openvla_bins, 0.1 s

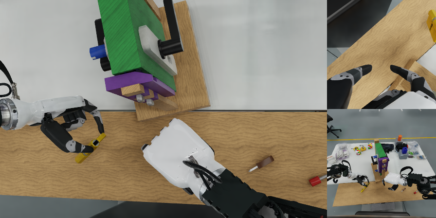R 2 101 709, -9 25 96, -74 -67 11, 30, tips -3 111 204, -4 161 211, -13 120 143, -34 125 144, -52 130 146. L -130 58 788, 73 63 25, 38 -69 61, 38, tips 11 106 207, 12 164 212, 20 119 144, 41 125 145, 59 131 146. Camera 859, -21 -8 -97

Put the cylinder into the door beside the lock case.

117 129 127 128 128 128 87 128 128 128 128 128 128 128 128 128 128 128 128 128 128 128 133 135 124 120 131 125 0 128 128 128 128 128 128 128 128 128 128 128 128 128 128 128
